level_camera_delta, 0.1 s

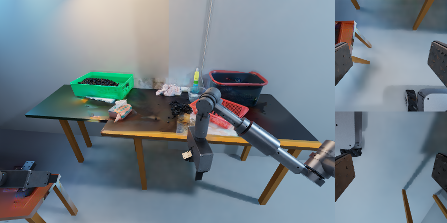R 112 549 412, 0 100 0, -15 0 99, 78. L -456 527 348, -2 83 55, 100 2 1, 78. Base. Camera 606, 0 55 83, 100 0 0

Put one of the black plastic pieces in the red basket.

R500500500 L500500500 B509503500
